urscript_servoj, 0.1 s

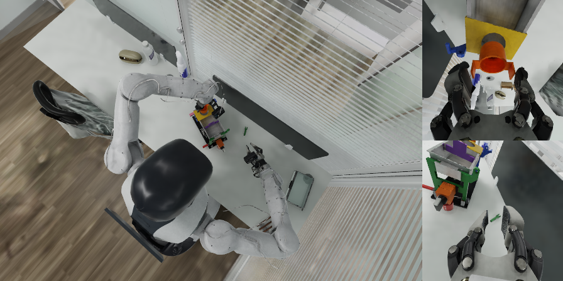R joints -10 -29 -21 -90 -53 -12 -34, 458 -134 192, 40 89 -19, 86 -30 40, 25. L joints -35 -61 42 -88 5 -47 -57, 459 220 242, 2 14 -99, -99 13 0, 76. Camera 139 -96 1312, 17 13 -98, 63 -77 1
servoj([-0.1748, -0.5065, -0.3622, -1.5677, -0.9214, -0.2055, -0.5990]) # right
rq_move(202) # right
servoj([-0.6156, -1.0692, 0.7391, -1.5282, 0.0785, -0.8214, -0.9973]) # left
rq_move(94) # left

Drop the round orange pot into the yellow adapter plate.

rq_move(201) # right
servoj([-0.5993, -1.1323, 0.7385, -1.5067, 0.1160, -0.8701, -1.0105]) # left
rq_move(179) # left
